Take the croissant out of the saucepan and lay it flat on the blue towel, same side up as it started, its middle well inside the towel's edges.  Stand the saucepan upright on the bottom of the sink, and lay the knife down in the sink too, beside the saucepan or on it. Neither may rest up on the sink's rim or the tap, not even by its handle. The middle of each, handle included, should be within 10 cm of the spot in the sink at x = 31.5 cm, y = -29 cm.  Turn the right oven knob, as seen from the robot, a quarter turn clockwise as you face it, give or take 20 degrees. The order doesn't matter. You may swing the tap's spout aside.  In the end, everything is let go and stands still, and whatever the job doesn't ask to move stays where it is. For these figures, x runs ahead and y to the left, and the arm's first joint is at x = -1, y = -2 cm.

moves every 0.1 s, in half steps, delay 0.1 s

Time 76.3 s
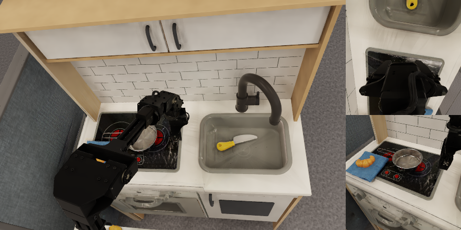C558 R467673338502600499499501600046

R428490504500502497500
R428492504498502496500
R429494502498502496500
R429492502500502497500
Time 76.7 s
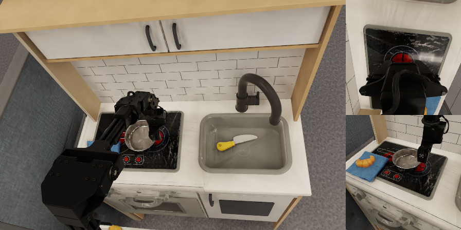C558 R453673339502600497503502600046

R429492502500504497500
R429490502498504496500
R430492500498502496500
R457494499
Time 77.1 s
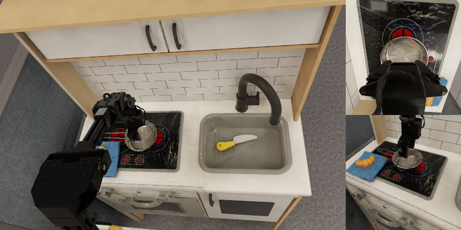C558 R439673339502600496508504600046

R462494503500500497500
R463492501
R458492502498500499500
R470496499
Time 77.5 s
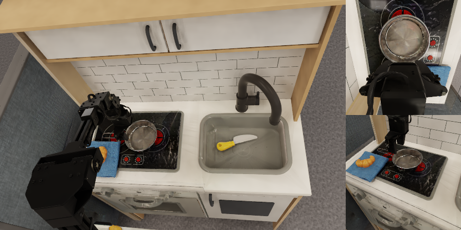C558 R431671340502600497509503600046

R480504499500502497500
R481508498
R483508499498500496500
R486510499
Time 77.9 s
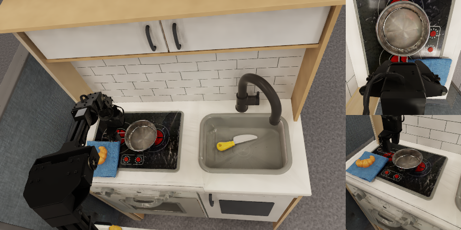C558 R428673340502600495511505599046

R486508499
R487506500500500497500
R486506502
R489506501500502497500
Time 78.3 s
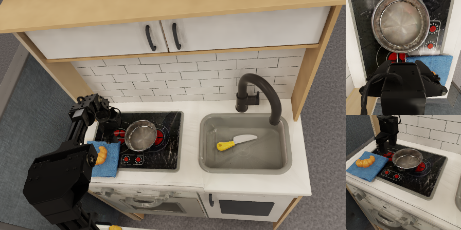C558 R425674340503600493512506599046

R493502502
hold
hold
hold
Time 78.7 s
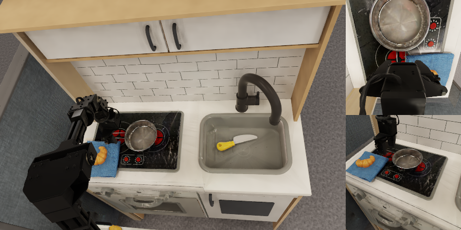C558 R425675340503600493513506599046

R499514502
R500532500
R501536498
R501532496
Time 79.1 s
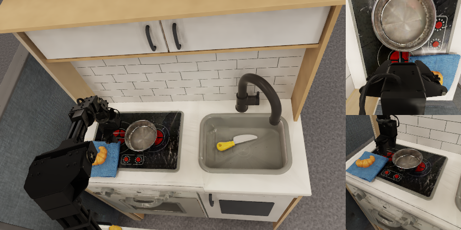C558 R424679341503600495513504599046

R501518496498500499461
R501508496498498499461
R500502497500498500476
R500502497500500500489
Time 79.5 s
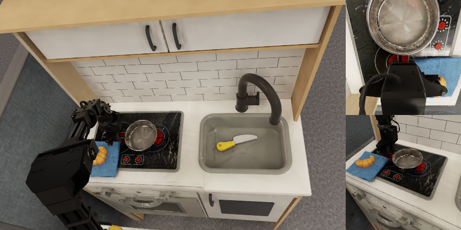C558 R424681341503600495513504599019

R500502497500500500489
R500502497500500500489
R500492500
R500482503
R499462504
R499444504
R501456506
R499472507
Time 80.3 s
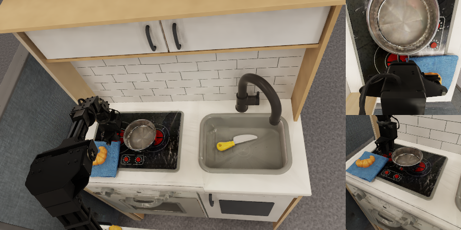C558 R424676341503600493513506599019

R499488502
R500488503
R502488501
R500488500
R502490501
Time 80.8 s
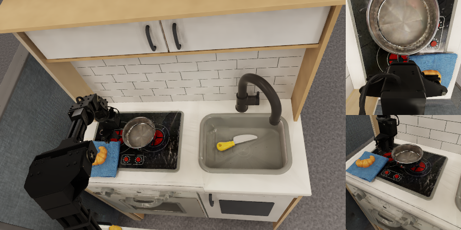C558 R424676341503600493513506599019

R500494503
hold
hold
hold
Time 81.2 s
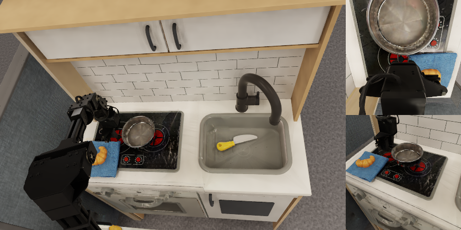C558 R424675341503600494513506599019

R528500497
R557500492500502500490
R572500491500504500490
R586502492500510500490
R582504491500510500490
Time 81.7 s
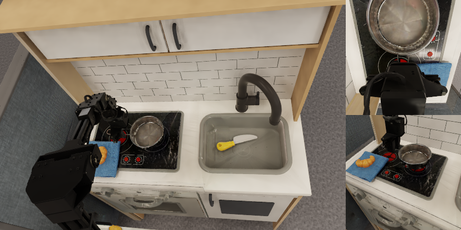C558 R433674340503600493512507599019

R579504491500508500490
R579504491500508500490
R579504491502508501490
R577504490502508501490
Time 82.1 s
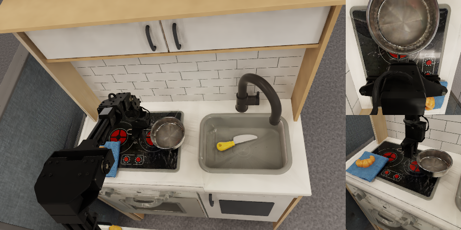C558 R447674338503600492515507599019

R580504490502508501490
R577504490502508501490
R579504491500510500490
R580506490500510500490
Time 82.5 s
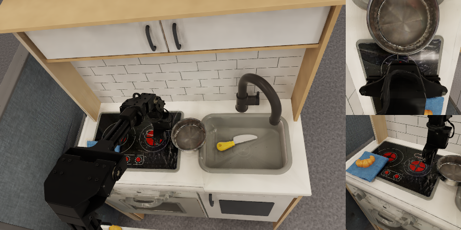C558 R464674336504600493519506598019

R579506491502508501490
R578510489500508503490
R577514487499508502490
R577512487499508502490
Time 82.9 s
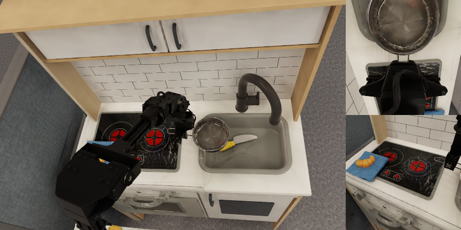C558 R479673335505600496522503598019

R574510488497508503490
R575512486497510503490
R578514486499508502490
R575514486499508502490
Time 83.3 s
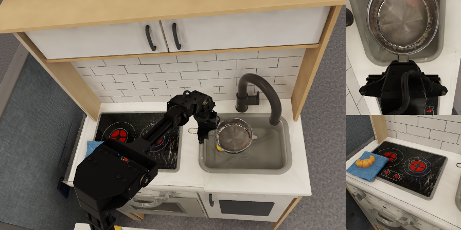C558 R494674334505600495525503597019

R575514483497508503490
R561536488499506504490
R544560489500506503490
R522576492
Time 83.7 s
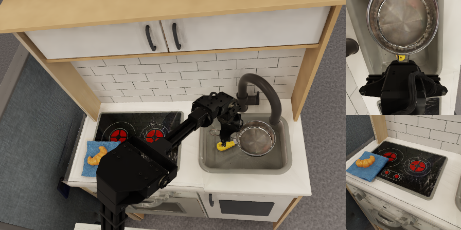C558 R505679332504600494528505596019

R508572496
R504554495
R502546494
R499544494
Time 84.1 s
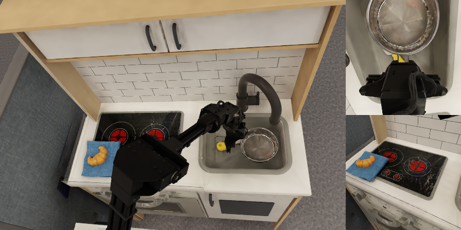C558 R507688333505600495528503596019

R501542493
R501536496
R499532494
R499528494
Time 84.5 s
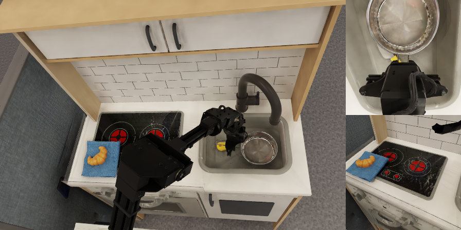C558 R507693333505600494528504596019

R501524496
R501526496
R499526494
R499524494
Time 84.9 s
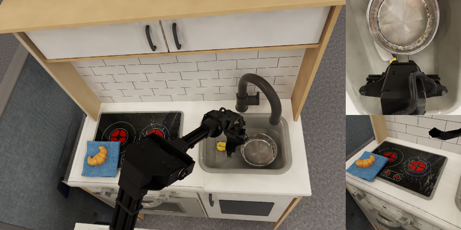C558 R507696333505600494528504596019

R499520494500502503518
R499514494500502503518
R501512496500502503512
R499514494
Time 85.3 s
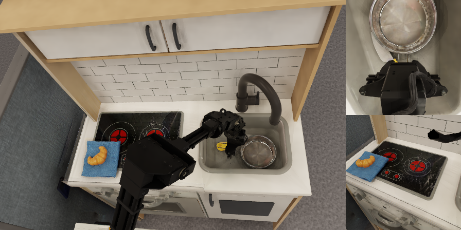C558 R507696333505600495528504596035

R499512494
R499510494
R501510493
R501508496
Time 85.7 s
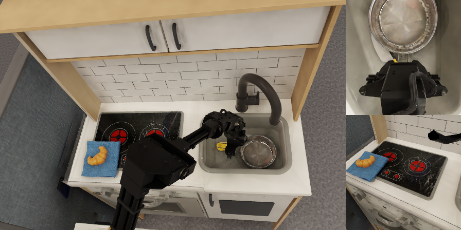C558 R507697333504600495528504596035

R500504497
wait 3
R503488503
R505476507
R503442505
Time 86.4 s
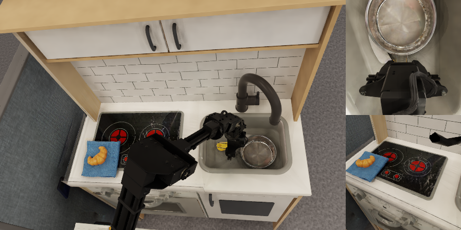C558 R507698332503600494529505596035

R503414503
R500398497503500497521
R495396491503500497521
R483404473501500498511
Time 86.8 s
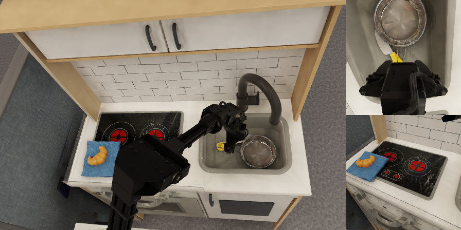C558 R506681331502600494529506596054

R474410462
R471416453
R469414452
R481444472
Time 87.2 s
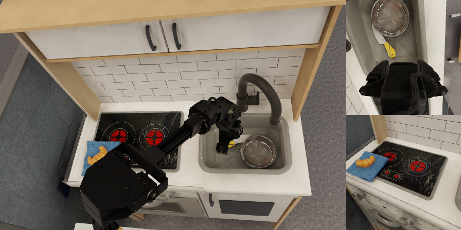C558 R501666323502600494529505596055

R493474489
R498494496
R500494497
R500494497
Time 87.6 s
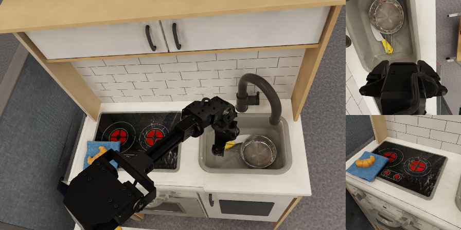C558 R500663322503600495529504596055

R500494497
R501496498
R500496500
hold
hold
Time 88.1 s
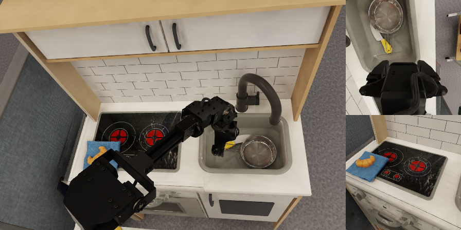C558 R500663322503600494529505596055

hold
hold
hold
hold
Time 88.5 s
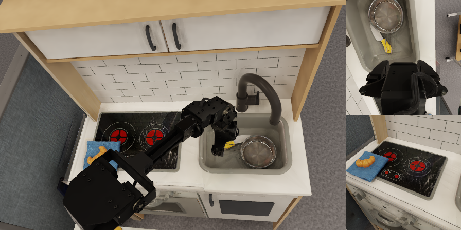C558 R500663322503600494529505596055

hold
hold
hold
hold
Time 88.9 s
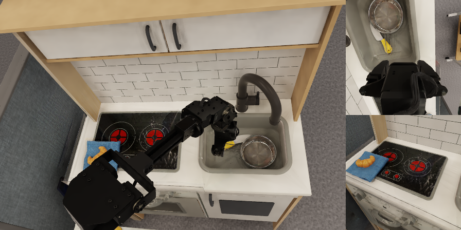C558 R500663322503600494529505596055

hold
hold
hold
hold
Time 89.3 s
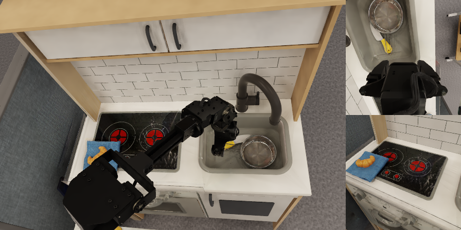C558 R500663322503600494529505596055

done
